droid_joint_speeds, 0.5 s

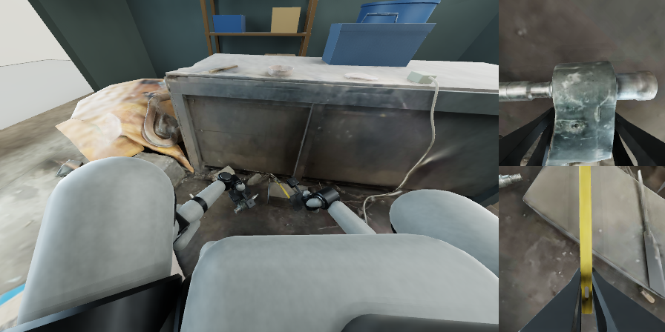R joints 16 39 -14 -129 18 62 -5, 432 -159 108, 44 23 -87, 47 -88 1, 10. L joints -13 20 -32 -79 -74 -26 -73, 479 108 40, -1 3 -100, -60 80 3, 56. Torso joints 19. Base. Camera 64 59 738, 70 -1 -71, -1 -100 0

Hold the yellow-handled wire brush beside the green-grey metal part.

[0.02, 0.04, 0.10, 0.00, 0.04, 0.01, -0.01, 1.00, 0.07, -0.14, 0.06, -0.01, 0.01, 0.35, -0.08, 0.83, 0.000, 0.000, 0.000, 0.000]
